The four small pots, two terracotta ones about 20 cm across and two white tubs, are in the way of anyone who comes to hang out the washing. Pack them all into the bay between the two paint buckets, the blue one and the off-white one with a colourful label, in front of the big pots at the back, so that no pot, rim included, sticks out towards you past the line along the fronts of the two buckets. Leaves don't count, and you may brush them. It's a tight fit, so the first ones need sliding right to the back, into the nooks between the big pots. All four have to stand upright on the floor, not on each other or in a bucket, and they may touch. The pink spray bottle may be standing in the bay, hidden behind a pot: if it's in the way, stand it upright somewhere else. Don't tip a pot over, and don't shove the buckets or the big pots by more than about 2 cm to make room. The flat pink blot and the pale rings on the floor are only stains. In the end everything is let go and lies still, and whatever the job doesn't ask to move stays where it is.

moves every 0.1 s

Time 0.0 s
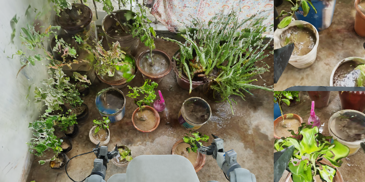C562 R594772324473559576595502532102e604722178 L461808322509558581600498491101e442733176

R496504507500500500460
R492508514500500500460
R483515526499500501464
R478521535499500501483e527526535
R471524544499499501493e530531547
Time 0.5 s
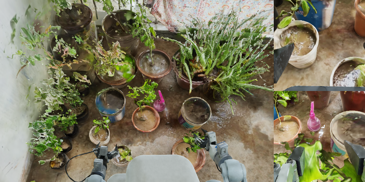C562 R589777334474560576595502531057e609729186 L461808322509558581600498491101e442733176

R468529546497499501500
R467528549497499502500
R468527550497499502500e511536563
R469527551496500502500e523522568
R469528551496500501500
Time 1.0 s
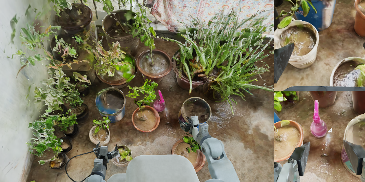C562 R573794360473564571595508530056e618747219 L461808322509558581600498491101e442733176

R469528550496499500500
R469528550496499501500e507511571
R472526550496499501500
R473525550497500500500
R476522542498500500500
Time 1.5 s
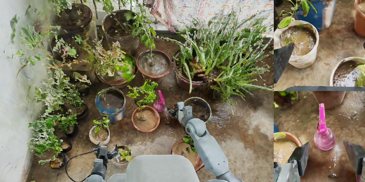C562 R559806382471568567595511529056e618754248 L461808322509558581600498491101e442733176

R480520534498500501500e491502543
R488515525e500496533
R494511517
R498506508
R499502503e502498506
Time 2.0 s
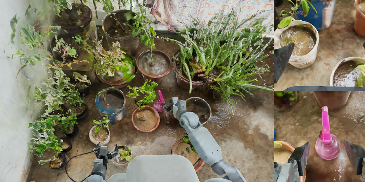C562 R553813393471569566595512529056e615754262 L461808322509558581600498491101e442733176

hold
hold
hold
hold
R498506507
R496514512
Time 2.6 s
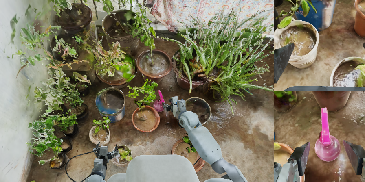C562 R553814395471569566595512529056e614754264 L461808322509558581600498491101e442733176

R492522519e494497524
R490527524e491496531
R491527524
R491526521
R494519516
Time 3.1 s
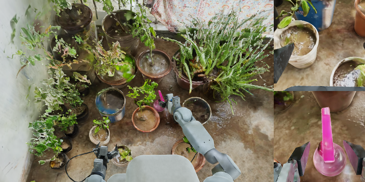C562 R548825405470569566595512529056e609754275 L461808322509558581600498491101e442733176

R496513511
R498507505499500500460e499496510
R499503501499500500460e503496506
R501500501500499499460
R500500500500500500475
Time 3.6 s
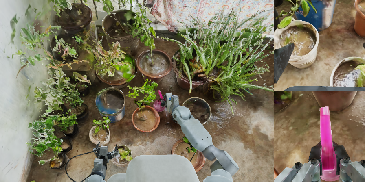C562 R547828408471570566595512529015e607753279 L461808322509558581600498491101e442733176

R500500500500500500486
R500500500500500500486
R500500500500500500486
R500496500
R500492500
R499487500
R500484501
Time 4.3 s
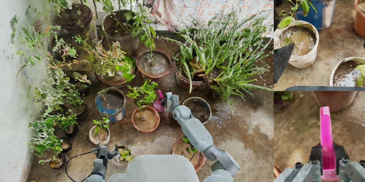C562 R547826408471570565595512529014e608752279 L461808322509558581600498491101e442733176

R500484501e511493503
R500486501e512491505
R499490503
R497494503
R499497502
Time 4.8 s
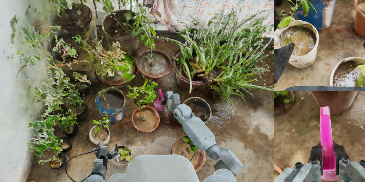C562 R547822407471570565595512529014e611750280 L461808322509558581600498491101e442733176

R499497502
R499497502
R499498501
hold
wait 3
R504498494
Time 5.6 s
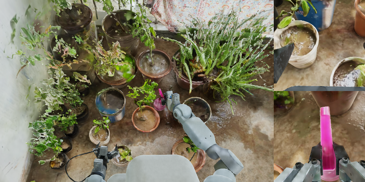C562 R547822408471570565595512529014e611750280 L461808322509558581600498491101e442733176

R508496488
R514496476500499500490
R517495468500498500490
R518495458500496500490e537482472
R517494452500494500490e541476470
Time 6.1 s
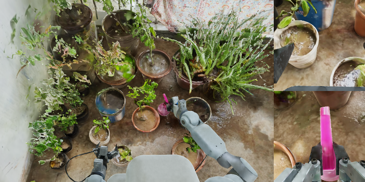C562 R555818394468569565594512533014e625744269 L461808322509558581600498491101e442733176

R514496449500493499490
R509498448500493500490
R504498448499492500490
R503498449499492500490
R496498449500492500490
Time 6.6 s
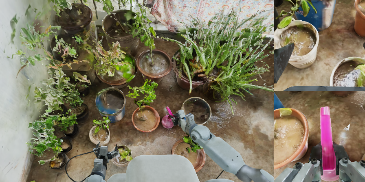C562 R560816369461569561589511545015e640732255 L461808322509558581600498491101e442733176

R491501448500492500490
R483504448499491500490
R479505448498491500490
R474505449499491501490
R472506449499490500490
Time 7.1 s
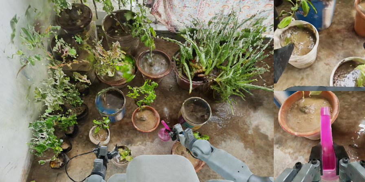C562 R550817345452569554581511558015e645724247 L461808322509558581600498491101e442733176

R469508447498490500490
R467507449499490500490e497504484
R466507447499490501490e496507483
R466507446498491501490
R469507446499492500490
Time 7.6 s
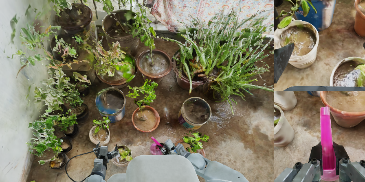C562 R535820320444569545569510571015e645725241 L461808322509558581600498491101e442733176

R471507444499492501490
R477506446498493501490
R482506450498495500490
R487505456499496500490e498500483
R490506459499497501490e498499483
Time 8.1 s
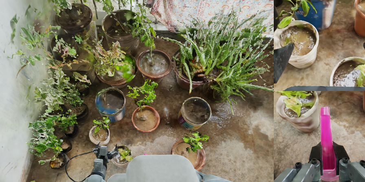C562 R526822298439569539562510578015e644725236 L461808322509558581600498491101e442733176

R494507467
R496508473
R498509480
R500510486
R500511493
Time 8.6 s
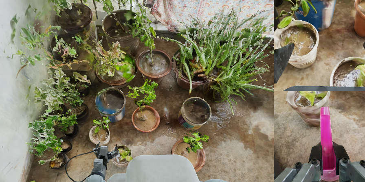C562 R524825288438569539561511578015e643726232 L461808322509558581600498491101e442733176

R500512495
R500510497
R500508498
R500504499500500500522
R500502498500500500522
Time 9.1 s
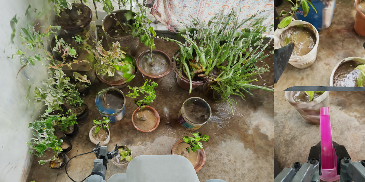C562 R524828287438569539562511578024e642727232 L461808322509558581600498491101e442733176

R500502498499499499518
R500502497499499499506
R500501498
R501502498
R501502498
R500502498
R500501498
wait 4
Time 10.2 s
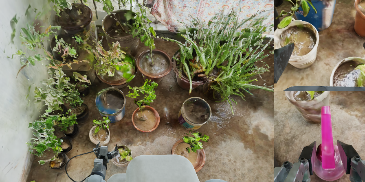C562 R524829287439569538561511578036e642727232 L461808322509558581600498491101e442733177

hold
R506493496 L504501504500500500460
R512486492 L508502507500500500460
R519478490 L515504513497500500460
R522473488 L519506518494501500471e490523524
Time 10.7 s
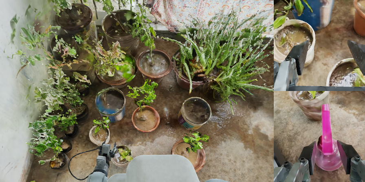C562 R530823283439570537561511578036e647719233 L464810325508561579600498491056e441737182

R518477494 L525504525488502500483e488535539
R512482501 L528505527482503501492
R510486523501503500500 L530500531482502501500
R510489540500506499500 L529501531482502501500
R508491560500511498509 L528513525476501504500e405497662
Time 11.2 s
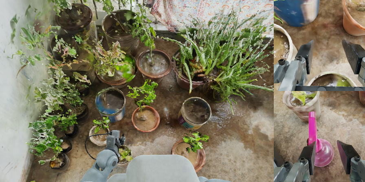C562 R537817291442572539566512574037e650712236 L479812337512578561599491491045e425752213

R506492571500514497509 L528518526473499506500e449501659
R502493575501517497506e479542491 L526518531478494508500e493510633
R502494577501520497500e471552490 L527514537485489508500e526516605
R503497574500521497500 L530507539496488505500e538516567
R503497573500520496500 L529506531503489502500
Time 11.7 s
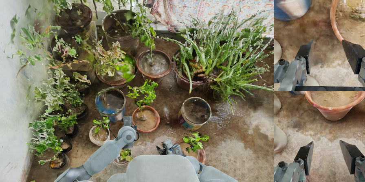C562 R539817325463577553587509548044e638733235 L493817352500589545600496508044e425758258

R501498562500517497500 L519510520503492502500
R501499552500514498500 L517510515502494501500e516502521
R505504548499513497500e475526530 L507509512502495501500e504497520
R507504550500512497500e479520536 L504508509
R506504551500510497500 L502505504
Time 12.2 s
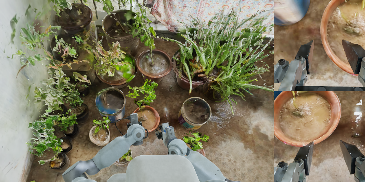C562 R540818350481579558597505526044e623750245 L499821358495588548599497517044e432759266

R505506548499509498500 L501501501
R505506538500507499500e489506531
R504507526501505499500e500498528 Le494495509
R502504513 Le494495509
R501501505 L498499502
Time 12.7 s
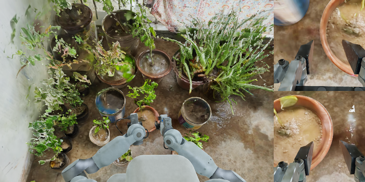C562 R541822363487580559598503517044e617754256 L499821359495588548599497517044e431758267

R500499502
R500499502
R500498502
R500498502
R500499502
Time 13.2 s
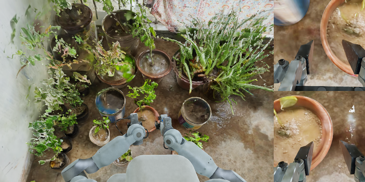C562 R541822363488580559598503517044e617754257 L499821359495588548599497517044e431758268

hold
hold
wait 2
R498506504 L501506503
R497512509 L501512507
R495520514e498497522 L501520511
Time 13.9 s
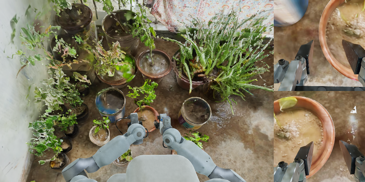C562 R540824365487580559598503517044e616754258 L499824360495588548599496517044e431758268

R494525518e496497527 L502526514
R496524518 L501526513
R496522515 L500522512
R497517511 L500516509
R498512508e499496515 L500511506
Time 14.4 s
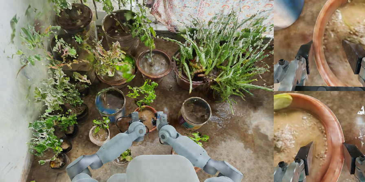C562 R537835373487580559599504517044e612754267 L500835366495588548599497517044e435758272

R500506504500500500460e502495512 L500506503500499500460e500497507
R502502502500499499460 L500502501500500500460e498497506
R498501499500499500468 L499500501500501501467
R490500497499499502485 L507499500500501499486
R491500497499499502485 L509499499500501499488
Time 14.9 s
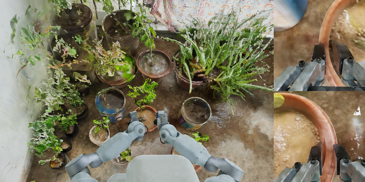C562 R540836375489580559599501516016e613753270 L498836367493588548598498518013e435757273

R491500497499499502485 L509499499500501499488
R491500497 L509499499500501499488
R491496497 L509495499
R491492497 L509492499
R491486497 L509486499
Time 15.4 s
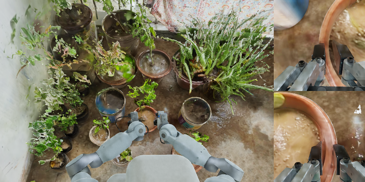C562 R539835373489581558599502516016e613753270 L498836366492588547598499518013e435757274

R491481500 L510480501
R491479503e508491510 L510479504502501498490
R492481503e510490512 L511481504502501497490
R492485505503498501490 L510486504501501497490e497496506
R491489504502499501490 L510490504e498497506
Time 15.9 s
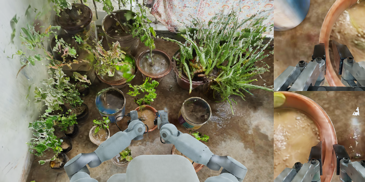C562 R539831373489581558599501516016e616750273 L498831366492588546598499519013e433757274

R492491504 L510492503
R492492504 L510493502
R492492504502499502490 L510493503
R492492504502499502490 L510493503
R492492504 L510493502
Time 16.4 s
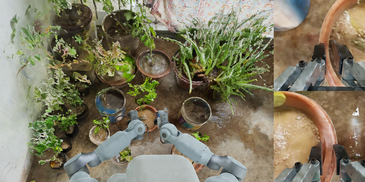C562 R539831373489581558599501516016e616750273 L498831366492588546598499519013e433756275

R492492504 L510493502
R492492504 L511493502
R490490511502499502490 L511491510502502499490
R489488518503499503490 L510489517503502499490
R488488527504499503490 L511489525504501499490
R488489530504499502490 L513491529504500498490
R490489537504498502490e494492526 L515491534503500498490
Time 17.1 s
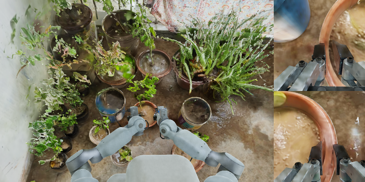C562 R539830382489579560599501517015e613750278 L497829376490586549598500519013e436755280

R492489542504496503490e495488530 L517491537503499498490
R492489552503495502490 L517491546503498498490
R491490559502495502490 L517493551502497497490e527486536
R486490562502494502490 L512493554501496497490e526482538
R483490562502494502490 L509492554501496498490
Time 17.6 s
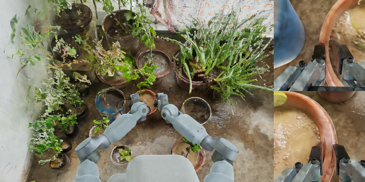C562 R538830407483578560597502525015e606744294 L497829398487586550596499527012e446750294

R480491557501495502490 L506494549501497498490
R479492552501495501490 L504495545501498498490
R479493544502496501490 L505496539501499498490
R480494539502498502490 L505496536
R481496532 L506497530
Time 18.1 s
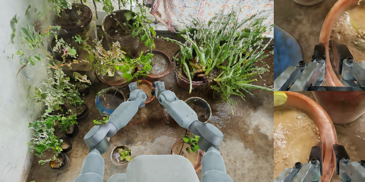C562 R533831428480578559595501530015e590738310 L492830417485586549595499531012e457741306

R482496528e467485522 L507498526
R485498520e475488516 L510500518e514484515
R487498514 L512501511e511487511
R488496509 L514499507
R489494506 L515497504
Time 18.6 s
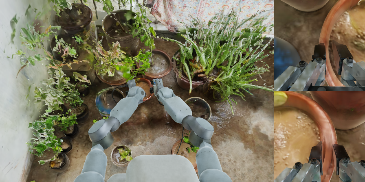C562 R531834434480578559596502530015e580735315 L490833423485586549595499531012e462736311

R490493506 L515496504
R491494507 L514497503
R493495507 L511498502
R496494508 L509498502
R499494508 L507498501
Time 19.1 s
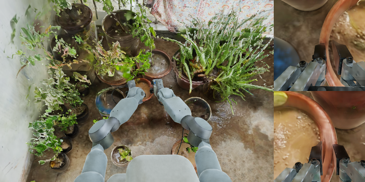C562 R531836434479578559595503530015e578734315 L490835423486586549595498531011e462736311

R500494509 L505498500
R500494508502500500517 L505499500501500499520e496497503
R500494506502500500517 L505499500501500499521e498496503
R501495504501500500514 L505498501501501500517
L503498502500501500505
